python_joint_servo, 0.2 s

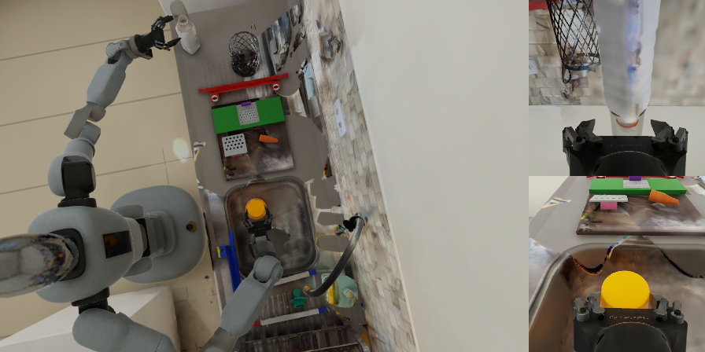R joints 14 57 -79 76 59 -5 -42, 520 26 -18, 0 76 -65, 100 -1 0, 72. L joints -95 52 94 -56 120 22 -68, 368 742 173, 90 -2 44, 1 100 1, 86. Camera 537 16 1456, 3 9 -100, 98 -19 1
right.servo_j([0.249, 0.992, -1.376, 1.326, 1.023, -0.090, -0.730])
right.gripper.move(0.072)
left.servo_j([-1.651, 0.916, 1.645, -0.969, 2.092, 0.390, -1.194])
left.gripper.move(0.086)

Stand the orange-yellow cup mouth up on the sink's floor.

right.servo_j([0.305, 0.967, -1.355, 1.378, 1.046, -0.136, -0.748])
right.gripper.move(0.031)
left.servo_j([-1.588, 0.938, 1.604, -0.986, 2.070, 0.377, -1.246])
left.gripper.move(0.074)
